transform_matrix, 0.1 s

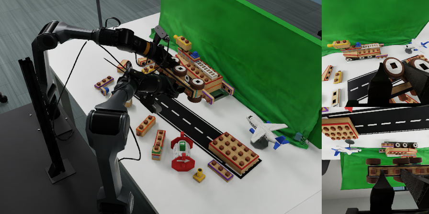R 377 -69 234, 86 5 -50, -6 100 0, 45. L 439 48 251, 78 -17 -60, -20 -98 3, 51. Camera -192 -832 994, 41 62 -67, 84 -55 0
right matrix: -0.503 -0.057 0.862 0.377 -0.026 0.998 0.051 -0.069 -0.864 0.003 -0.504 0.234; gripper: 0.045
left matrix: 0.592 -0.196 0.782 0.439 -0.097 -0.980 -0.173 0.048 0.800 0.027 -0.599 0.251; gripper: 0.051

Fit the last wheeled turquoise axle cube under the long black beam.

right matrix: -0.504 -0.057 0.862 0.377 -0.026 0.998 0.051 -0.069 -0.863 0.003 -0.505 0.234; gripper: 0.000
left matrix: 0.590 -0.224 0.776 0.437 -0.114 -0.974 -0.195 0.047 0.799 0.026 -0.600 0.254; gripper: 0.010
